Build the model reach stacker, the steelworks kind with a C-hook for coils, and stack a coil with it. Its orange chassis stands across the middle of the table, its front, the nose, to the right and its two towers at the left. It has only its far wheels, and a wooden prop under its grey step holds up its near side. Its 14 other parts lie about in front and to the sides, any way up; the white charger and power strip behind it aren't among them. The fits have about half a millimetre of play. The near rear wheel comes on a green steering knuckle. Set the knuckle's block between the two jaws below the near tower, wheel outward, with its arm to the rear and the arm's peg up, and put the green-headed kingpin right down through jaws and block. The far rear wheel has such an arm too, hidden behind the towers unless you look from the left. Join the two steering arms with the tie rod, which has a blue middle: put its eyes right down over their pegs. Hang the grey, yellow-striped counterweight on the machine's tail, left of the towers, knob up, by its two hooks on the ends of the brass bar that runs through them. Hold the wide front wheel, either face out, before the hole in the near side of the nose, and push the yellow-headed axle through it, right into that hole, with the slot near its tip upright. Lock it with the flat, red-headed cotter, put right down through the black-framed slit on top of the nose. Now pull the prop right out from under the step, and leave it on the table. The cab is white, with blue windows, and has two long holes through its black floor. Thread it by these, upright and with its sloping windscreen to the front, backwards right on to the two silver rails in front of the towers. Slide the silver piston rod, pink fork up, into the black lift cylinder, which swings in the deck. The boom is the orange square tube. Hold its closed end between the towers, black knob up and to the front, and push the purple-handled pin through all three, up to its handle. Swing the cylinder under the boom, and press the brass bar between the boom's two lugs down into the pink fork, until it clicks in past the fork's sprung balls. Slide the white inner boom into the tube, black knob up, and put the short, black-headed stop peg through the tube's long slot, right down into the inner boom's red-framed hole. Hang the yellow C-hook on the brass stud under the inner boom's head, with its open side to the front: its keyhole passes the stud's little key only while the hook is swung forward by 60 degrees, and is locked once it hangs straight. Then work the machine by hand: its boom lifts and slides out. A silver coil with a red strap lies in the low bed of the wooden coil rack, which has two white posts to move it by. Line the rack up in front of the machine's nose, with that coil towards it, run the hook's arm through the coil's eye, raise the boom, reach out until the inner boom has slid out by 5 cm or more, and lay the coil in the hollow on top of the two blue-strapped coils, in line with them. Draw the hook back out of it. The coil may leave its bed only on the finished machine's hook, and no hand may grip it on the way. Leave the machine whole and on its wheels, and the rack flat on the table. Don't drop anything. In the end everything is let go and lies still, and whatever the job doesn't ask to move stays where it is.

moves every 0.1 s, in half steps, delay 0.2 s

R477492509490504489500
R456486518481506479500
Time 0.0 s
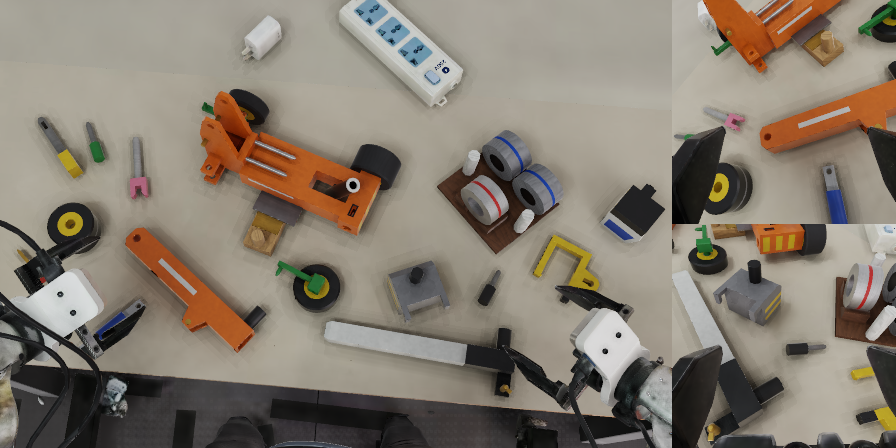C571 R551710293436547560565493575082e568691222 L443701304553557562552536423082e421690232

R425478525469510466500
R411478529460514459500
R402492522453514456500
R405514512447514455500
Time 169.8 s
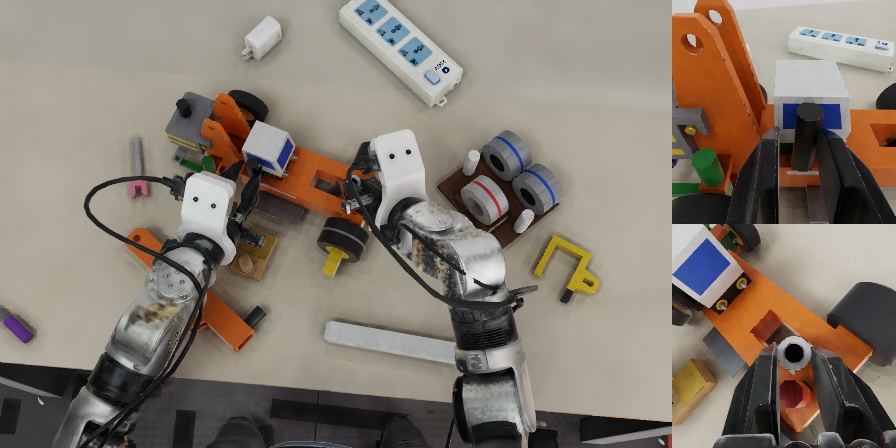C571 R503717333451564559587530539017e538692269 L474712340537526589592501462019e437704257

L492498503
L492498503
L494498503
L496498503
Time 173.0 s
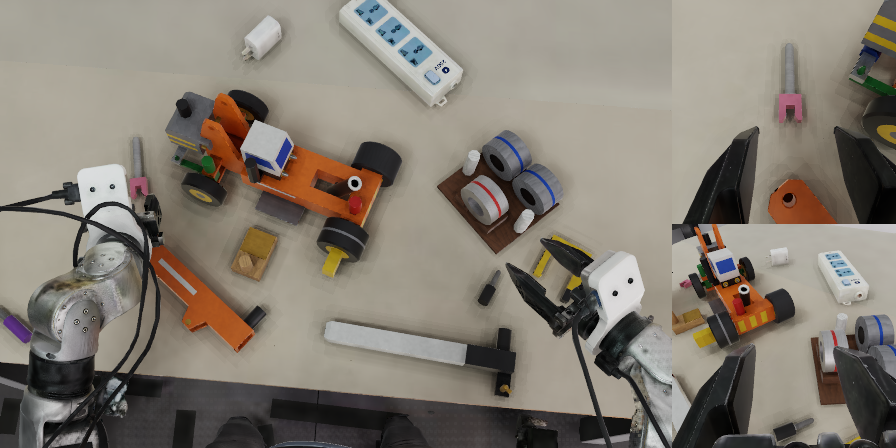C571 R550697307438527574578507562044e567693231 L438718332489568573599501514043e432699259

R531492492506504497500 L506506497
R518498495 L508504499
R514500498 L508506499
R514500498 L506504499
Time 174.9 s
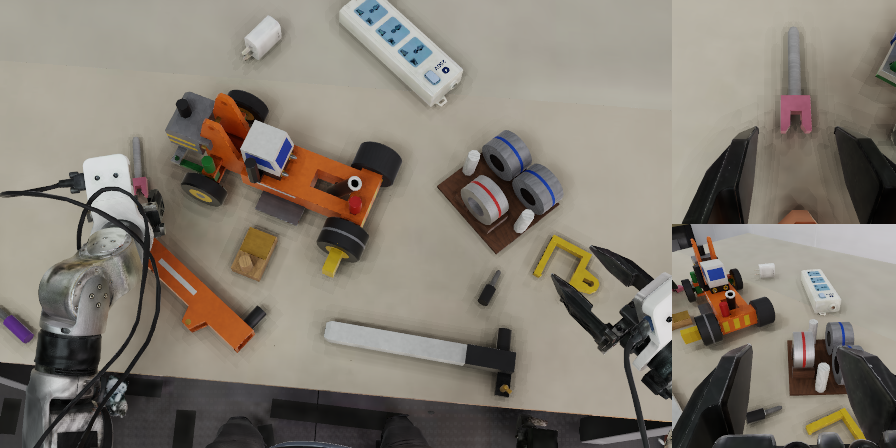C571 R558694304439521577579501562047e568693228 L437727337491571569599499513043e433697262

L498512512
L498512514
L498512514
L497508510
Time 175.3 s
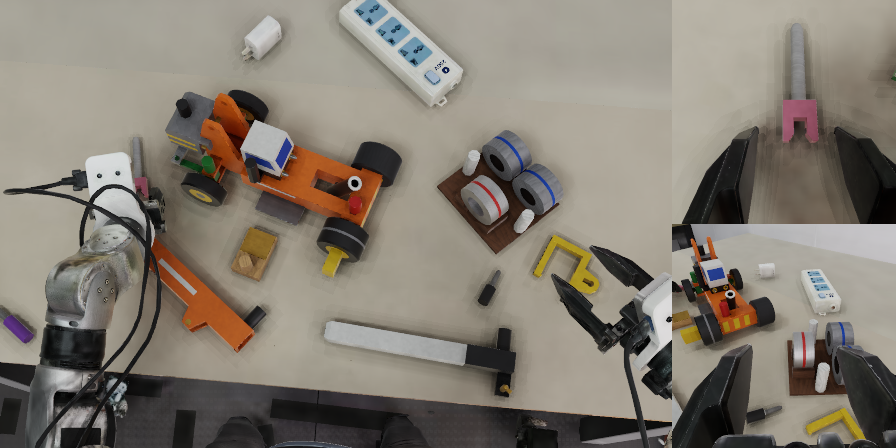C571 R558694304439521577579501562047e568693228 L437730339491571570599500513043e434697264

L499504506
L501500504
L500500502500500502464
L500500502500500502464
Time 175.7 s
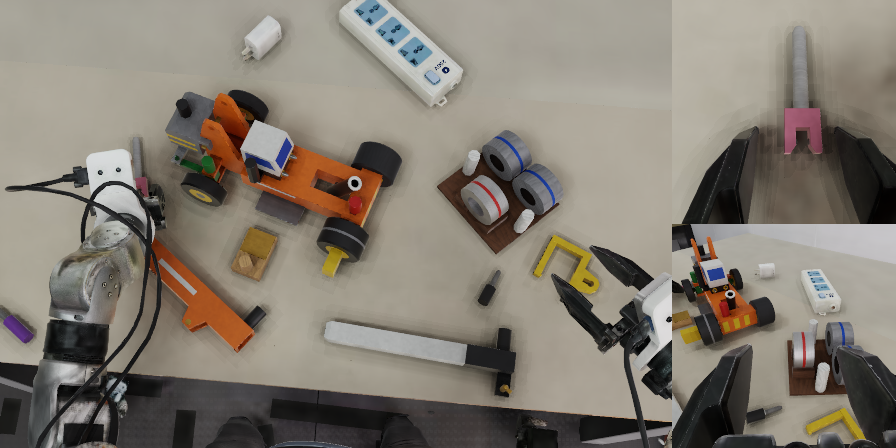C571 R558694304439521577579501562047e568693228 L437731340491571570599500513043e434697265

L502500502500502502477
L500500502500500500489
L500500500500500500489
L500500500500500500489
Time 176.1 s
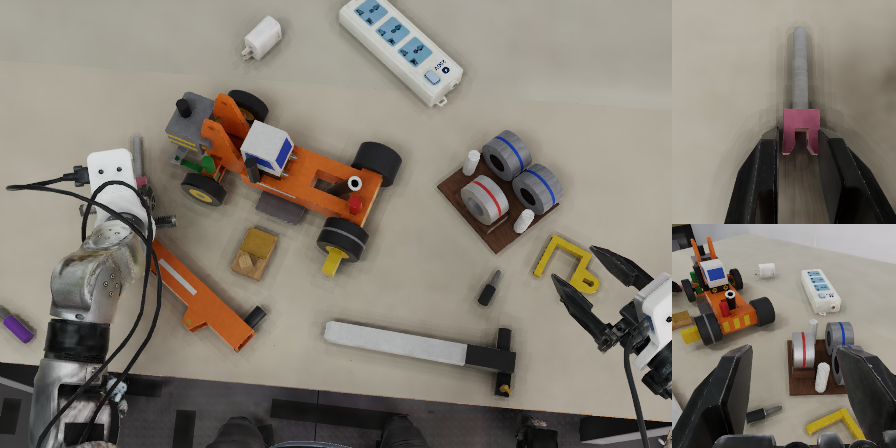C571 R558694304439521577579501562047e568693228 L437731341491571570599500513019e434697265

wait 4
L500486500
L500472500
L504442512512504500490
L506414525524506501490
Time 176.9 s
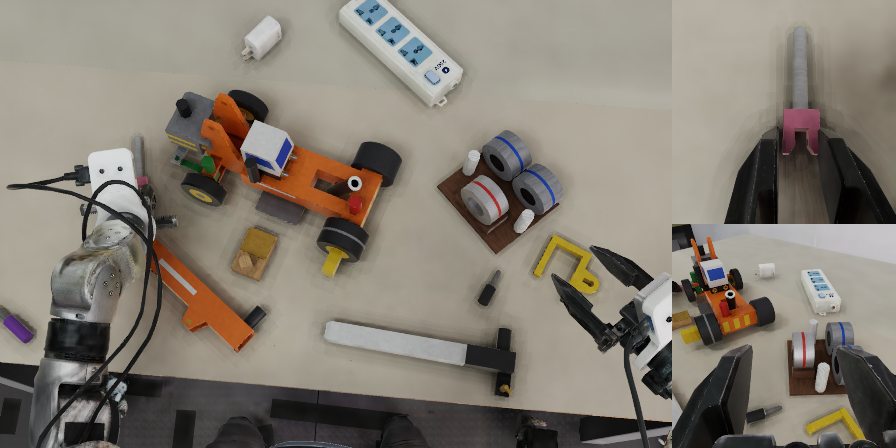C571 R558694304439521577579501562047e568693228 L437731341491571569599501512019e434697265

L513394536536510501490
L520388540543514502490
L535384535549520507490
L549382529554526510490
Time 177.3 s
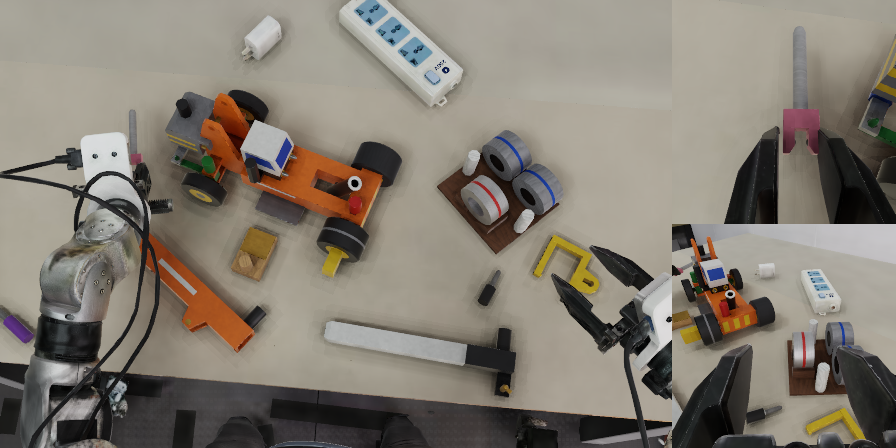C571 R558694304439521577579501562047e568693228 L438718344493561579600501508019e433695265

L568388512555532518490
L582398496554538523490
L595402484554542527490
L600406478553542529490
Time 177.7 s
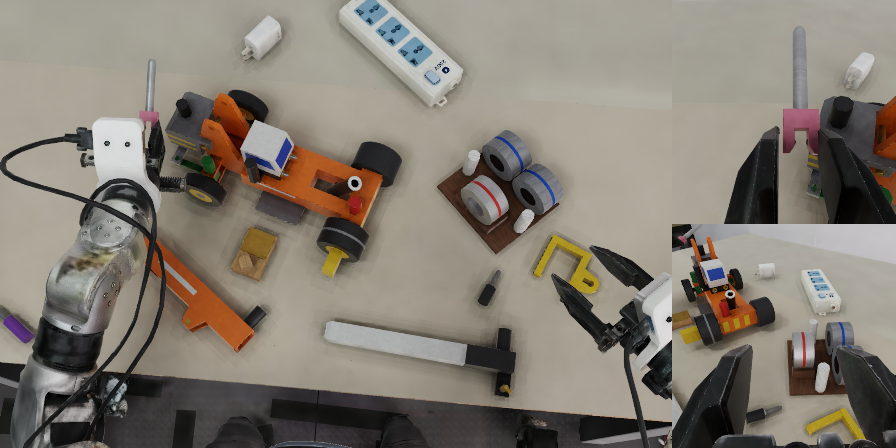C571 R558694304439521577579501562047e568693228 L448699348505535594599507492019e431694265

L603410473553542529490
L603412471553544529490
L603410473553544529490
L605410471553544529490
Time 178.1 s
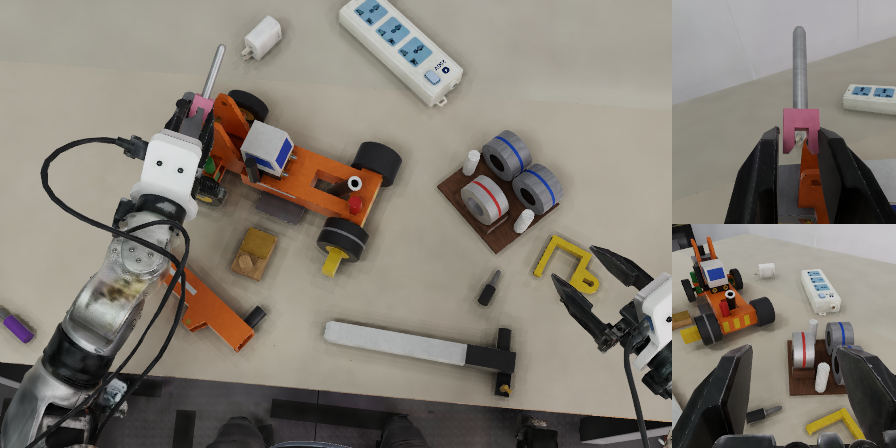C571 R558694304439521577579501562047e568693228 L466684345527508596592528472019e430693264

L603420471551542531490
L597426470549542533490
L589440473548540538490
L581452474546538542490e521476535
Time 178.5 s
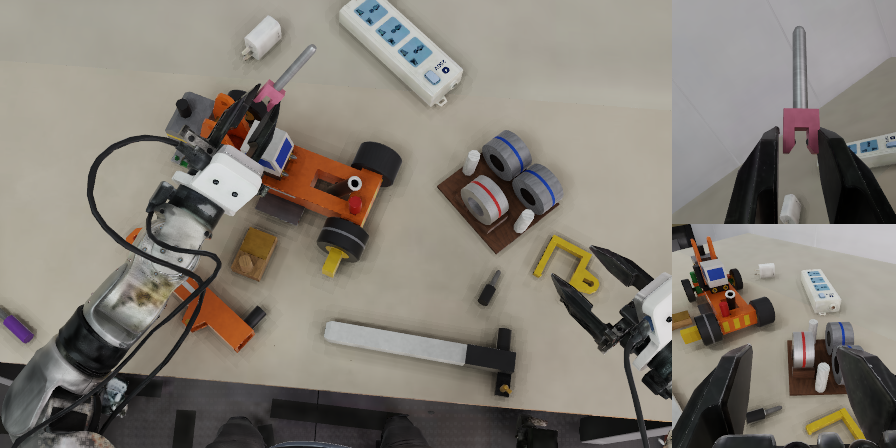C571 R558694304439521577579501562047e568693228 L485669339553487584575554461019e431690269

L571470474543536546490
L563482477541532549490
L553498478538530553490
L548504479538526555490
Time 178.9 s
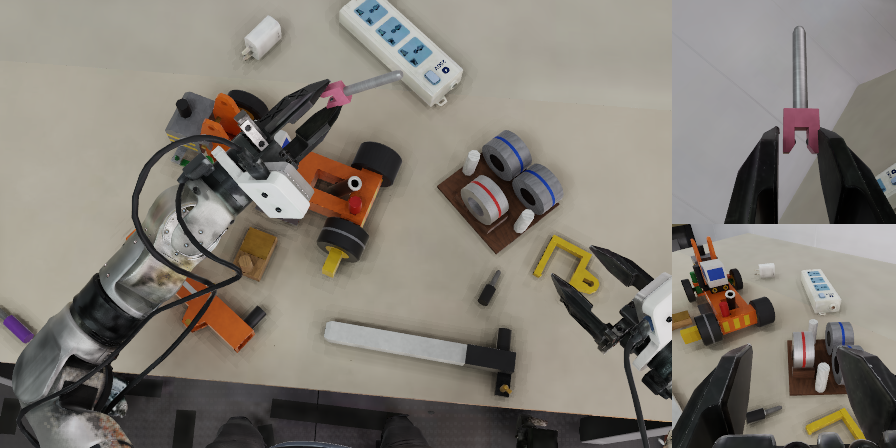C571 R558694304439521577579501562047e568693228 L501660334576482563548580464019e435685275

L538518480537524559490
L532522481535522560490
L524530484533520560490
L522536485533516560490
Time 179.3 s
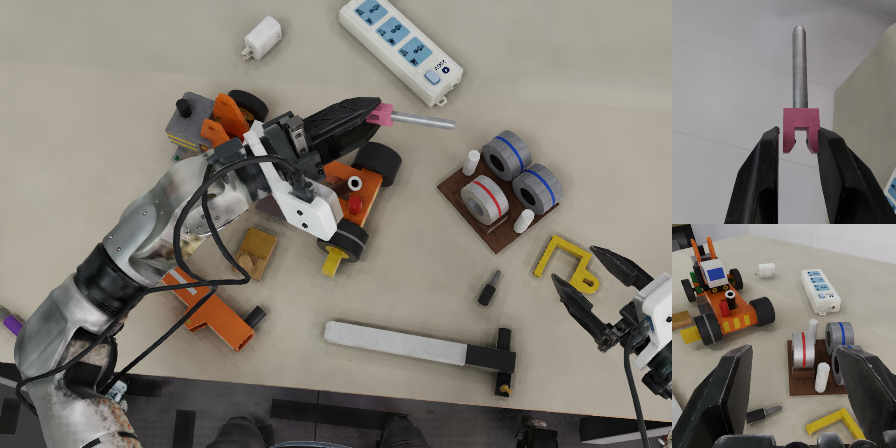C571 R558694304439521577579501562047e568693228 L510661329589499545512597480019e437678280

L516542488533514562490
L512544488531514562490
L508544489531512562490
L508546489531510562490
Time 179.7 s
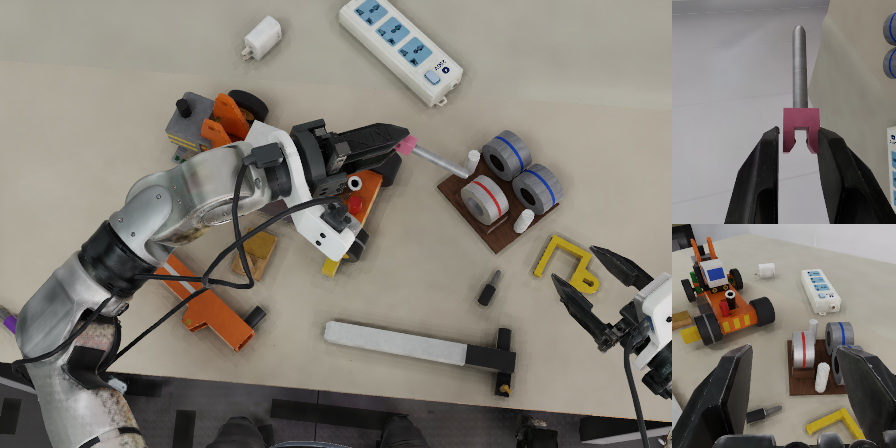C571 R558694304439521577579501562047e568693228 L515668325590525536472596501019e440671283

L508550487531510562490
L510548486531512562490
L508548489531512562490
L507550491533510564490e542486514
